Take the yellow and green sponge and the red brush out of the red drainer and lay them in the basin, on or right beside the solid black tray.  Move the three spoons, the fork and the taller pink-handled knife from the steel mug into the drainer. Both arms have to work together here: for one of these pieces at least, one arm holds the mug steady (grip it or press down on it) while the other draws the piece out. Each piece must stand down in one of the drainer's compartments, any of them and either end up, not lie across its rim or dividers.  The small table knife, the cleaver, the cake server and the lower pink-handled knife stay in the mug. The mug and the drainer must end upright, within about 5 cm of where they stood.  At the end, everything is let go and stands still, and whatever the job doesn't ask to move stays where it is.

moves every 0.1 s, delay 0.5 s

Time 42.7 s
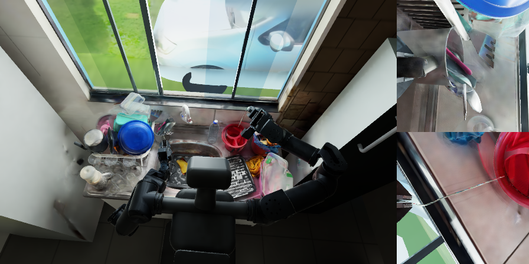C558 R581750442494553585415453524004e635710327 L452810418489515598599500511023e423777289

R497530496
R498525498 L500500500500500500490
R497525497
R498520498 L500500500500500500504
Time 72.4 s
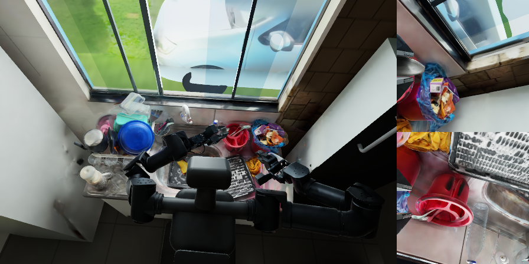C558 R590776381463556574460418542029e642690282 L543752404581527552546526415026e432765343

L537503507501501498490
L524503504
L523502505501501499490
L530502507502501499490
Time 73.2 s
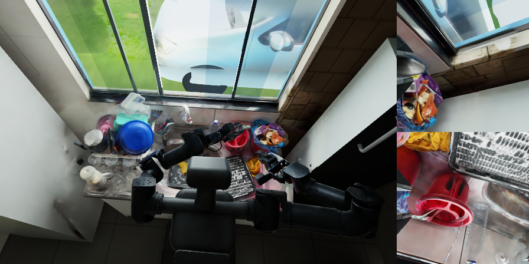C558 R590776381463556574460418542029e642690282 L566751411583520551545528415026e450764349

L518503503501501499490
L514502503e506490508
L511504503e503488510
L508502504
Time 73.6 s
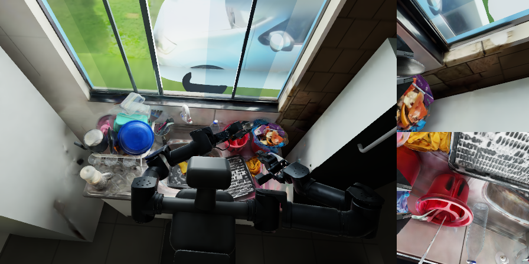C558 R590776381463556574460418542029e642690282 L577751414584518551545529416026e457761353

L507502503
L508501502500500499490
L508502502e502491507
L507503502e501488509
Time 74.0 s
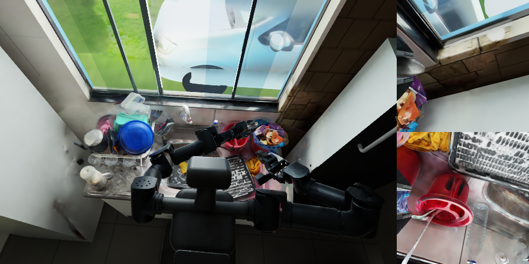C558 R590776381463556574460418542029e642690282 L584752415585516550545529415026e461758354

L503502503
L501502502
L500502501
L500502501
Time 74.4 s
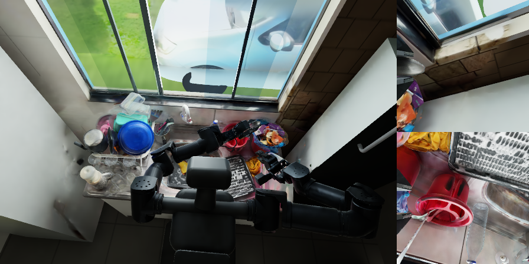C558 R590776381463556574460418542029e642690282 L586751416585515551545529416026e463756356

L500502501
L500502500
hold
hold
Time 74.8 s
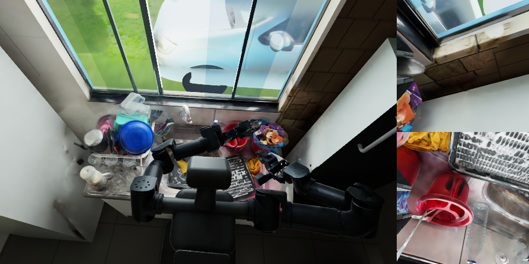C558 R590776381463556574460418542029e642690282 L588752416585515550545529416026e463753358

hold
L495514502
L490528504
L490530504
L493532502
L496533501e495505497
L495534501e495503498
L496529502
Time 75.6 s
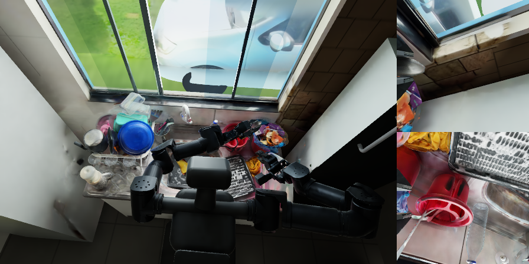C558 R590776381463556574460418542029e642690282 L588754417585514550545529416026e463754358

L498522502
L497525501
L498520499
L499516499
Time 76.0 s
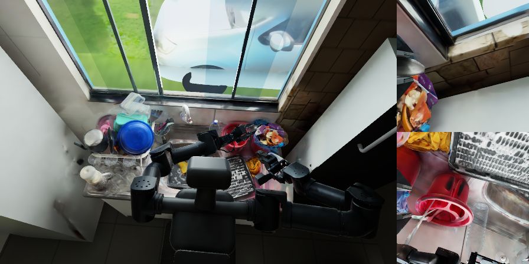C558 R590776381463556574460418542029e642690282 L585766418585514550545529416026e460757356

L499513499
L499511499e499497502
L499510499e499496503
L498509502
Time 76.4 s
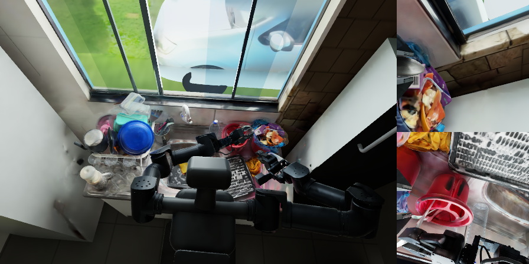C558 R590776381463556574460418542029e642690282 L584774419585515551545529416026e460759354

L498509502
L499508501
L500506499500501500517
L500503499500501500517
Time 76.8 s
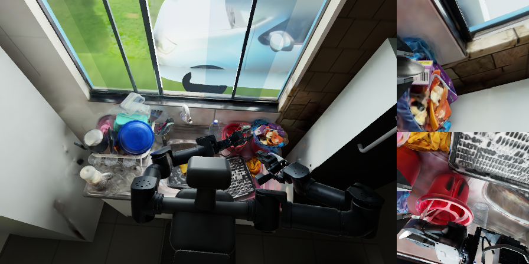C558 R590776381463556574460418542029e642690282 L584779418585515550545528415026e460759354

L500502499500500501515
L500502499500500501505
hold
hold
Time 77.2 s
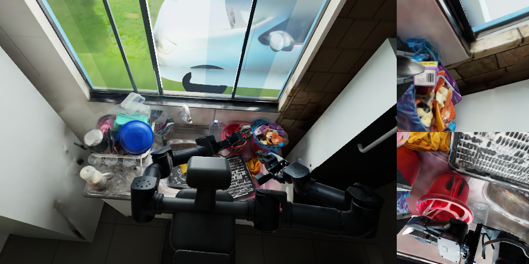C558 R590776381463556574460418542029e642690282 L583781419585515551545529416027e460759354

hold
hold
hold
hold
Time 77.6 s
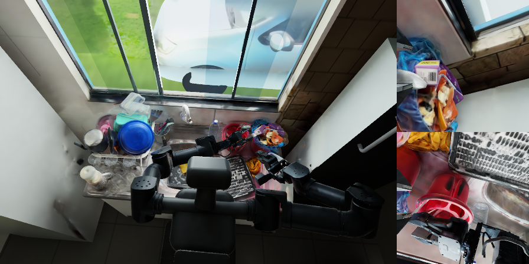C558 R590776381463556574460418542029e642690282 L583782419585515550545529416042e460759354

hold
hold
L487496493
L474492486
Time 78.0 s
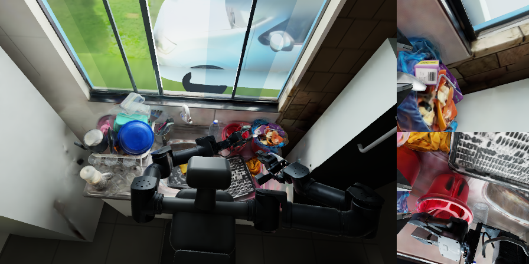C558 R590776381463556574460418542029e642690282 L583782419585515550545530416042e459759354

L472493487
L471495490500501503500
L467497492500502507500
L463496494500502508500
L464496496500503509500
L463498498500504510500
L462498501501504511500
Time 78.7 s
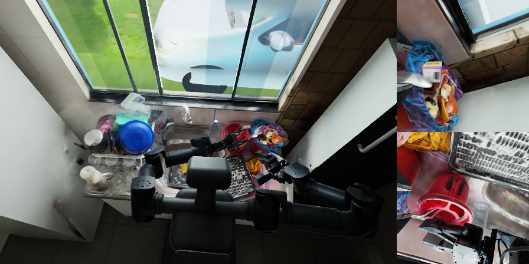C558 R590776381463556574460418542029e642690282 L575779414585516550544530415042e449759354

L476498501501502507500
L476498501500502507500
L470501498499503510500
L461499502501503512500e474485497
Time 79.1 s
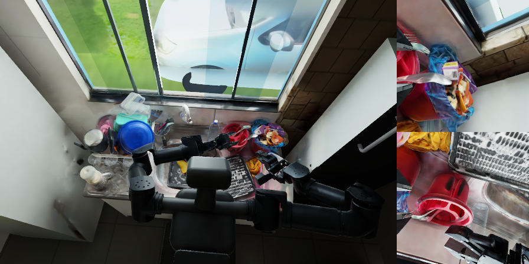C558 R590776381463556574460418542029e642690282 L561779410584527546536534413042e436755354

L476497500501503507500e484492496
L476496502500501506500
L469500500499502509500
L462498503501503510500
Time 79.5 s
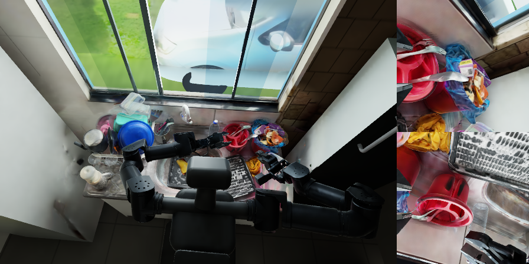C558 R590776381463556574460418542029e642690282 L549780409582539542528537411042e426748355

L476498502501502506500
L475499504500500506500
L469500503499501508500
L462498507500500509500
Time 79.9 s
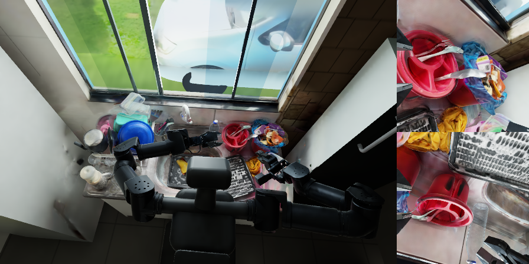C558 R590776381463556574460418542029e642690282 L539781409579548538520539410042e420744354

L476497506501500506500
L476497507501499505496
L470498508500499506500e487494491
L462498512500497507500e485492489
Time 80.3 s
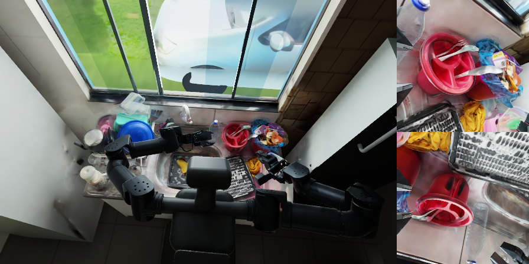C558 R590776381463556574460418542029e642690282 L525781409573558535512540409042e412737352

L477498507500498504500
L477497509500498504500
L471496512500497504500
L464496516500495505500
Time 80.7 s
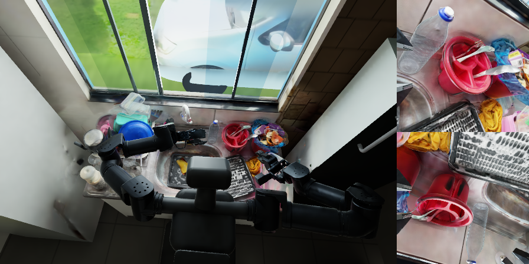C558 R590776381463556574460418542029e642690282 L514781410567565535508541409041e406732350

L476498512500496504500
L476497512501497503492
L470497513500496504492
L462497518500494505494
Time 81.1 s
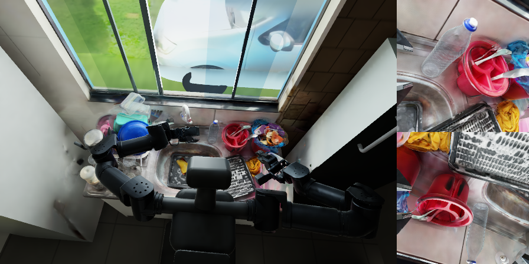C558 R590776381463556574460418542029e642690282 L503780413562570536507540409039e402730347

L477497512500497503500
L476499512500497503500
L471500515501496504500
L464499519501495505500e494500493
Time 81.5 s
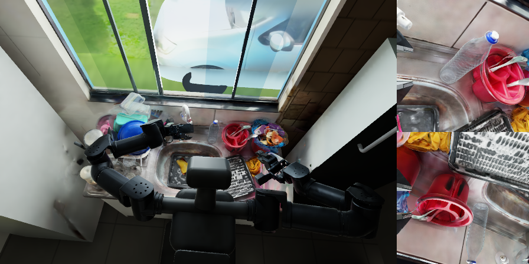C558 R590776381463556574460418542029e642690282 L494779416557573538508540409037e399727344

L467502520501497505494e497502495
L470506522502497505494
L474507520502497504500
L484505512
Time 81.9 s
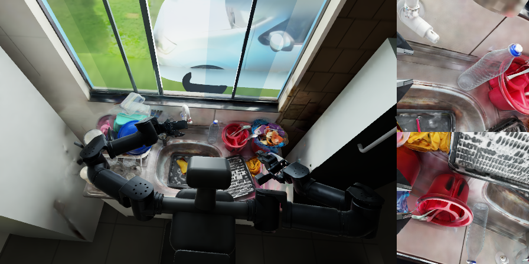C558 R590776381463556574460418542029e642690282 L481779421550577540511541409032e396724341

L488504511501499502500
L489506512502500502500
L490506512502500502500
L492505510
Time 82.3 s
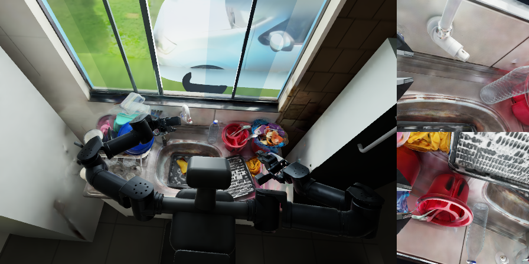C558 R590776381463556574460418542029e642690282 L468780429542579544512544411027e395724340

L494505507501500501500
L494504507
L495504506501500501500
L495504506
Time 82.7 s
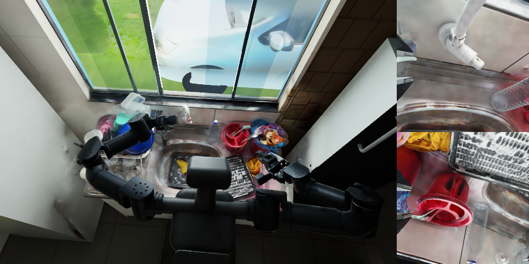C558 R590776381463556574460418542029e642690282 L463782433540579546511546412026e395724340

L496504505500500501500
L496503504
L498502502
hold
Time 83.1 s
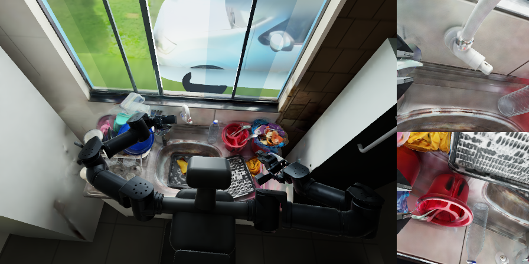C558 R590776381463556574460418542029e642690282 L461784436539579547510547413026e395725340

hold
hold
L502505504500500499500
L506510506501501498500
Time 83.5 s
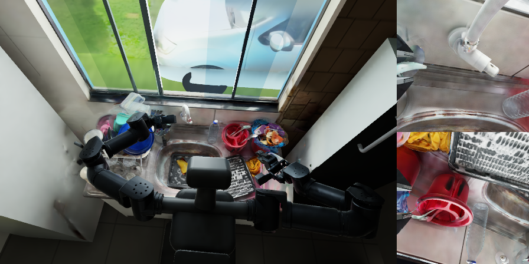C558 R590776381463556574460418542029e642690282 L459785438538580547509548413026e396725341

L504509504
L503509503500501499500
L504508504500501498500
L504509504
L501506502
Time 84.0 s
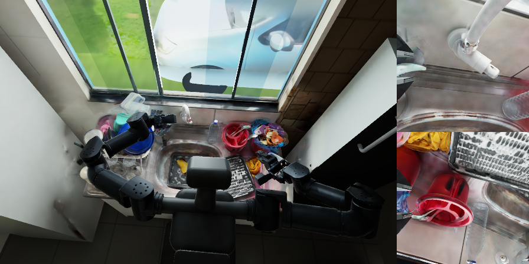C558 R590776381463556574460418542029e642690282 L460786439539579548509548413026e396725341

L502504502500500499500
L503505503
L503507503500500498500
L503507503
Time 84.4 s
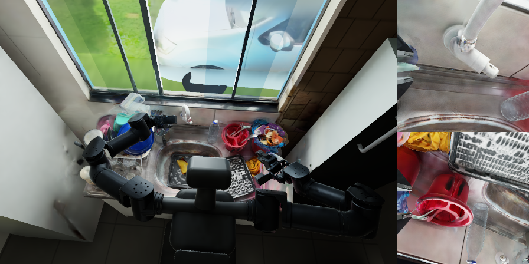C558 R590776381463556574460418542029e642690282 L462789440541578547509548413026e398727342

L501506502
L502502501500501499474
L500501501500501499474
L499501501500500500483
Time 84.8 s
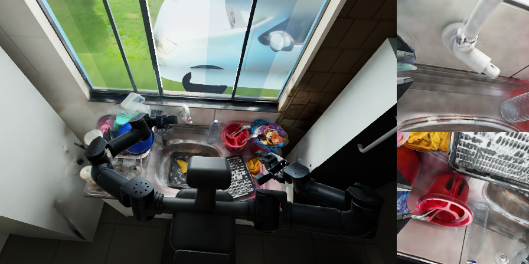C558 R590776381463556574460418542029e642690282 L463791441542577547509548413026e399728343

L499501500500499500484
L499501500500499500484
hold
hold
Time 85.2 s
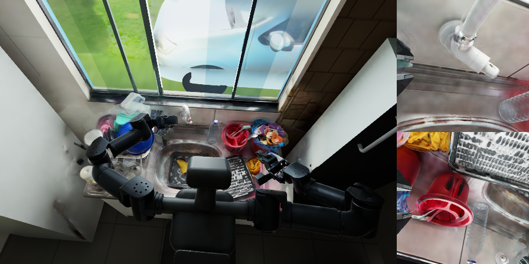C558 R590776381463556574460418542029e642690282 L464792442544576547509548413017e399729344

hold
hold
L507491498500502500490
L514481497500505500490
